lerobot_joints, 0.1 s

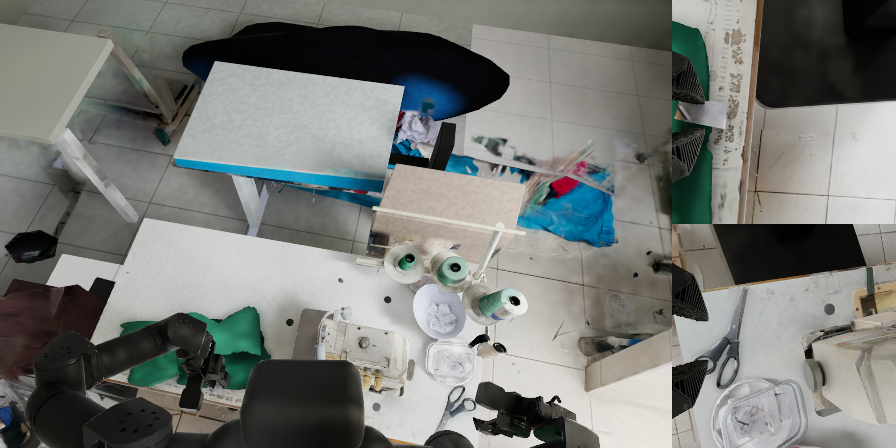R joints 60 -31 -38 -130 20 11 73, 138 -401 214, 11 29 -95, 94 -35 0, 36. L joints -43 60 -89 -91 -61 -43 -43, 198 303 37, -19 1 -98, 6 100 0, 22. Camera 31 -49 1401, 46 2 -89, 4 -100 0
{"right_j1.pos": 60.4, "right_j2.pos": -30.9, "right_j3.pos": -37.9, "right_j4.pos": -130.3, "right_j5.pos": 19.7, "right_j6.pos": 10.6, "right_j7.pos": 72.7, "right_grip.pos": 38, "left_j1.pos": -42.6, "left_j2.pos": 59.9, "left_j3.pos": -89.2, "left_j4.pos": -91.5, "left_j5.pos": -61.2, "left_j6.pos": -42.5, "left_j7.pos": -42.8, "left_grip.pos": 23}

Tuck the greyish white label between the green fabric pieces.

{"right_j1.pos": 60.4, "right_j2.pos": -30.9, "right_j3.pos": -37.9, "right_j4.pos": -130.3, "right_j5.pos": 19.7, "right_j6.pos": 10.6, "right_j7.pos": 72.7, "right_grip.pos": 38, "left_j1.pos": -43.6, "left_j2.pos": 58.9, "left_j3.pos": -88.8, "left_j4.pos": -89.8, "left_j5.pos": -61.0, "left_j6.pos": -43.4, "left_j7.pos": -42.5, "left_grip.pos": 19}
